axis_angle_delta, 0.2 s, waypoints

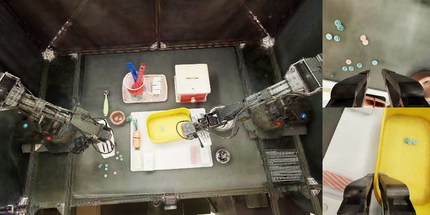R -76 -91 51, -12 54 -83, 97 26 2, 5. L -81 235 47, 1 2 -100, 97 25 1, 20. Camera -289 27 976, 36 -2 -93, -6 -100 -1

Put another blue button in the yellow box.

right rotation: 0.13 -0.35 0.93 0.1; gripper: 0.0
left position: -0.2 0.4 -1.7; rotation: 0.35 0.00 -0.94 1.5
